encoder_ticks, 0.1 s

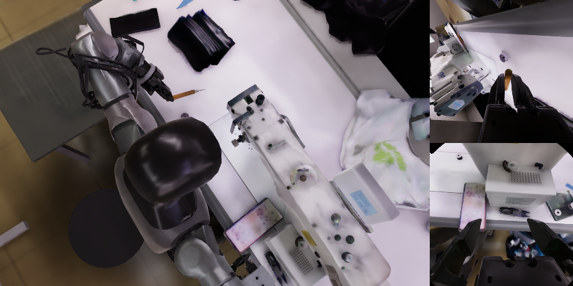R joints 62 -107 39 -29 49 -63 -33, 76 -264 93, 67 6 -74, 8 -100 0, 81. L joints -42 109 -99 -2 78 -3 55, 121 252 56, 27 -68 -68, 15 73 -67, 11. Camera 55 -92 1051, 10 16 -98, 85 -53 0
2754,832,2494,1713,2600,1328,1677,81,1572,3284,922,2030,2937,2015,2677,11

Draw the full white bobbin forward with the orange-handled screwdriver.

2754,832,2494,1713,2600,1328,1677,82,1575,3272,918,1994,2882,1998,2668,0
